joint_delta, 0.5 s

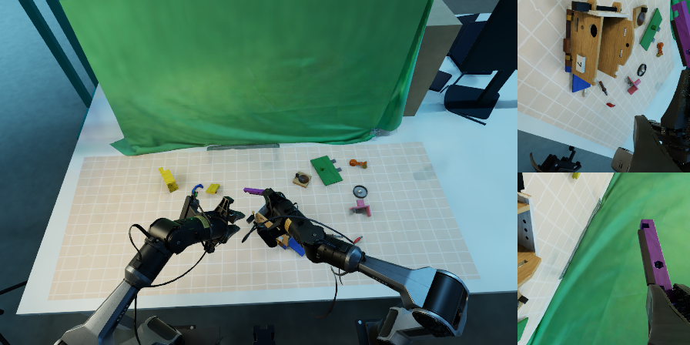R joints 54 85 -59 -84 23 -13, 329 13 258, 81 44 -39, 18 44 88, 11. L joints -35 62 -62 -17 49 -77, 242 97 282, 45 -56 -70, 61 -39 69, 31. Camera -112 33 1027, 56 0 -83, -2 -100 -2

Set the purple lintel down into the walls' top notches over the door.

R680408584501688308489 L416533519451428282501
